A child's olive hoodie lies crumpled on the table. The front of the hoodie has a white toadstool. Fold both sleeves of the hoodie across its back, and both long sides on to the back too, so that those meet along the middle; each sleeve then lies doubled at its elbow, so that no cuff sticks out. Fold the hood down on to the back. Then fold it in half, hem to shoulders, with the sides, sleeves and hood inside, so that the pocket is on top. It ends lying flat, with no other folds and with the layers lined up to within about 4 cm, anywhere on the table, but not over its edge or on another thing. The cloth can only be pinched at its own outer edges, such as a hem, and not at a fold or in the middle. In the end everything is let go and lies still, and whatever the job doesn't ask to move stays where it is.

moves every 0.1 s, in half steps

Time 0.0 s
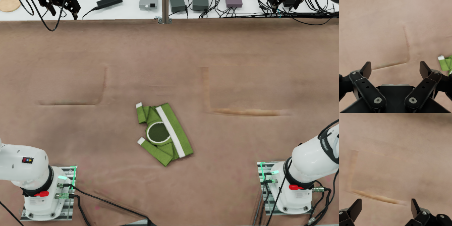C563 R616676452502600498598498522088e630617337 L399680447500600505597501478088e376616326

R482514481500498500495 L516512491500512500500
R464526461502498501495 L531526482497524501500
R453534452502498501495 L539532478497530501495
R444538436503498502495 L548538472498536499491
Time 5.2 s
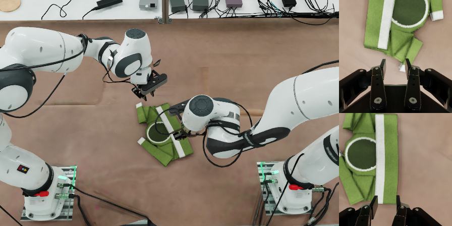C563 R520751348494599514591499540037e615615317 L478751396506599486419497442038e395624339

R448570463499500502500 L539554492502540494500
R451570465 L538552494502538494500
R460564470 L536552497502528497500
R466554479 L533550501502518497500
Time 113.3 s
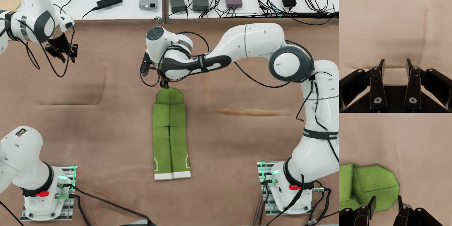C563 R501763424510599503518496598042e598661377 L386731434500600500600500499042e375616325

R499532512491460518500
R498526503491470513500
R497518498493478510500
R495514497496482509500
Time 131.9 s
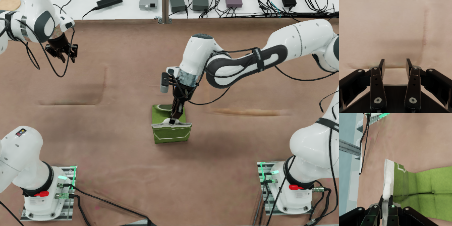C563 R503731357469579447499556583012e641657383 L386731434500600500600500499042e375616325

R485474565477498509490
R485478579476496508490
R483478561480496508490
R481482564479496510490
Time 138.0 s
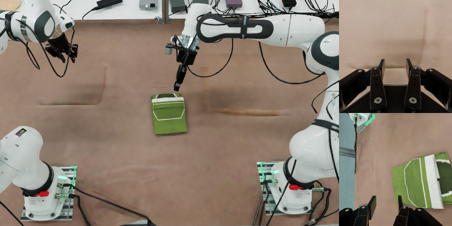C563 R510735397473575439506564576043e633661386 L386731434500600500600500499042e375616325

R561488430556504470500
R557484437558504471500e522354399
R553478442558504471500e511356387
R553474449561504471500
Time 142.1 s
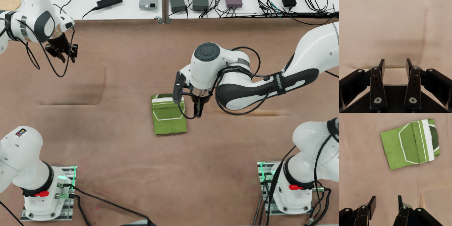C563 R530724366501600500518500598043e641622347 L386731434500600500600500499042e375616325

R498498496
hold
hold
hold
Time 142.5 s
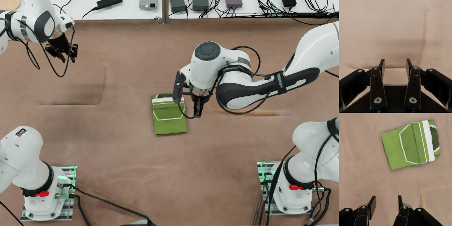C563 R529724365501600499518501598043e642622348 L386731434500600500600500499042e375616325

hold
hold
hold
hold
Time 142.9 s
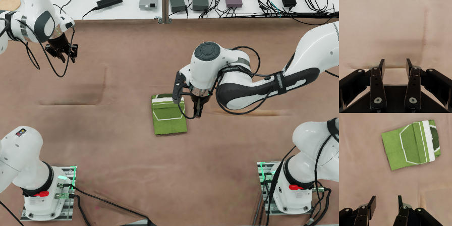C563 R529724365501600499518501598043e642622348 L386731434500600500600500499042e375616325

hold
hold
hold
hold
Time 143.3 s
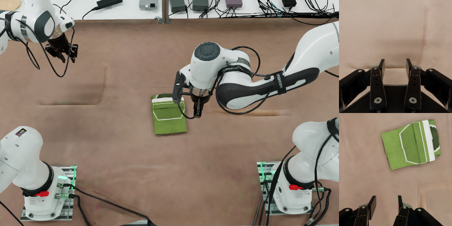C563 R529724365501600499518501598043e642622348 L386731434500600500600500499042e375616325

hold
hold
hold
hold
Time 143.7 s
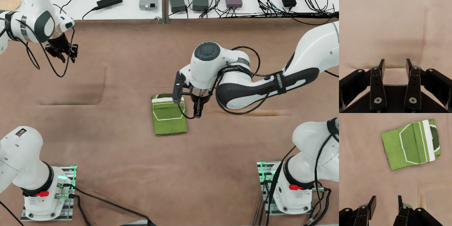C563 R529724365501600499518501598043e642622348 L386731434500600500600500499042e375616325

done
